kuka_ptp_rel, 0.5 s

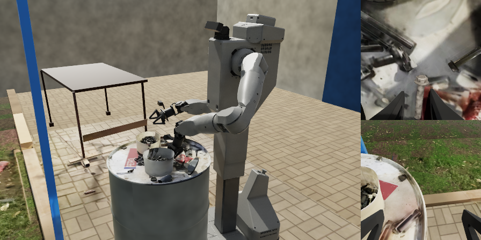R joints 30 -4 -3 126 -4 -25 1, 451 -250 142, 94 0 -33, 0 -100 2, 89. L joints 57 48 -100 -112 63 53 -17, 425 71 15, 23 -19 -95, -90 -41 -14, 29. Camera 979 1692 875, -33 -88 -34, -94 35 0

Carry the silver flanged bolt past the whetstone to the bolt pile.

L: PTP_REL {A1 -0.13, A2 0.17, A3 0.17, A4 -0.48, A5 0.25, A6 0.49, A7 -0.66}
L: GRIP(0.0)
